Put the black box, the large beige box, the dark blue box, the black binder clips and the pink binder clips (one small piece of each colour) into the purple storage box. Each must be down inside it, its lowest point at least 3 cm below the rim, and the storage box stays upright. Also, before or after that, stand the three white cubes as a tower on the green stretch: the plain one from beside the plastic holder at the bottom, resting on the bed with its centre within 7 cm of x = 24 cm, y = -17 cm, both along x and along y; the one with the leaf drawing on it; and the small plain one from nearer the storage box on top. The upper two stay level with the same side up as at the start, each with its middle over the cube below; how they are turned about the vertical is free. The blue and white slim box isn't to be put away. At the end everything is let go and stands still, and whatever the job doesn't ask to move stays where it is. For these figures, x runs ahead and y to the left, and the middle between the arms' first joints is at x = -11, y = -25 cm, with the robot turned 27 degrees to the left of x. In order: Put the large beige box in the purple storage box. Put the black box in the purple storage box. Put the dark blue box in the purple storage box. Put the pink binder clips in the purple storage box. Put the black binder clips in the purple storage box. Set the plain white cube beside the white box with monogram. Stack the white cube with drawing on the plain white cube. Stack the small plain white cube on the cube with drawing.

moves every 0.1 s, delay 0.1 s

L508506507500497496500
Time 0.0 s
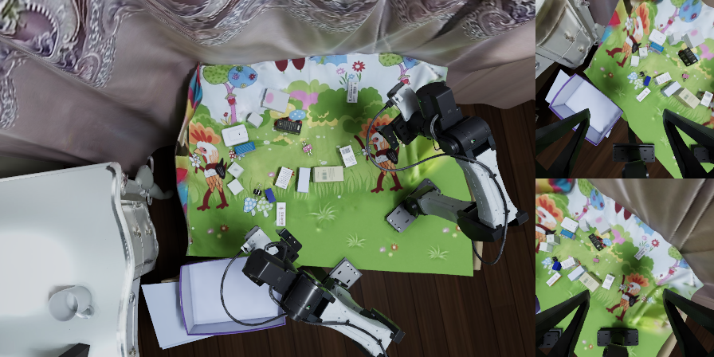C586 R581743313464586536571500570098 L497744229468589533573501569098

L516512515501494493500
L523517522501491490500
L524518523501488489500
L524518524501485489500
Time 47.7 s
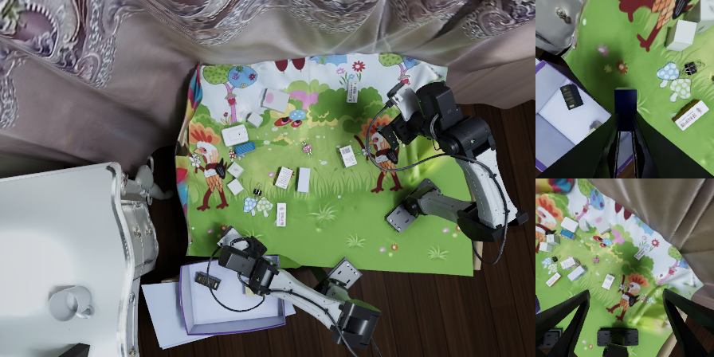C586 R581743313465586536571500570098 L478797223471592525568501574017

L494518459500491497500
L493519460500491497500
L493523462500491497500
L493528463500491497500
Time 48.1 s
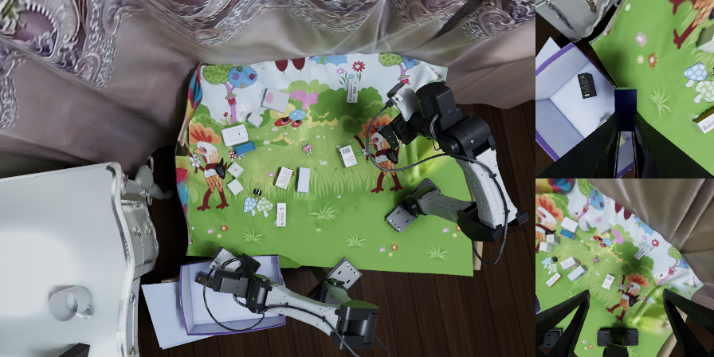C586 R581743313465586536571500570098 L473798209467592521557502582017

L496538465500492495500
L498544467500492494500
L501549472500494493500
L503552476500495494500
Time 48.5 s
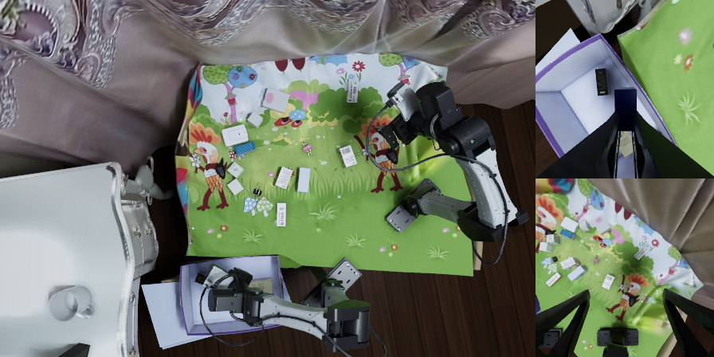C586 R581743313465586536571500570098 L467803198462591518547503588017

L508557482501496493500
L513560487501497493500
L518561493501499492500
L522561496501500492500
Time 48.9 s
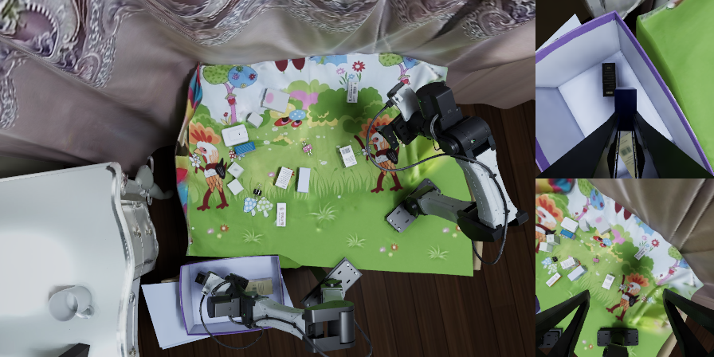C586 R581743313465586536571500570098 L464816192460590516542503591017

L522546498501500492500
L523543499500500492500
L519539499500501494500
L520538499500501494500
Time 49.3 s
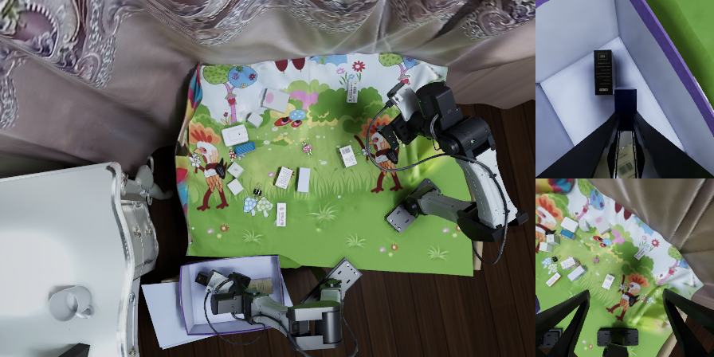C586 R581743313465586536571500570098 L465827191460590516542503591017

L522537499501500493500
L519533499501500494500
L519531499501500493500
L520530499501500493500
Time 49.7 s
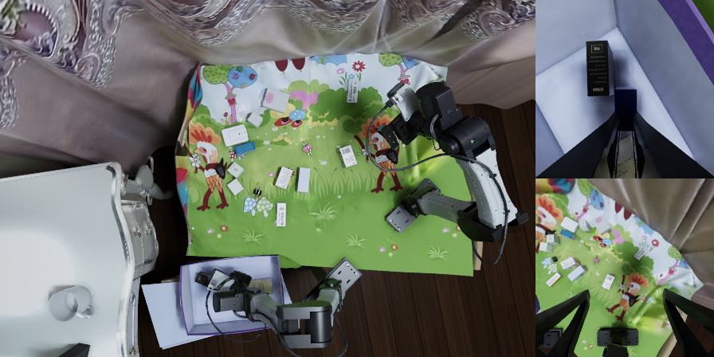C586 R581743313465586536571500570098 L465833191461591516542503590017

L519528499500500494500
L519525499500500494500
L520522499500500493500
L519519499500500493500
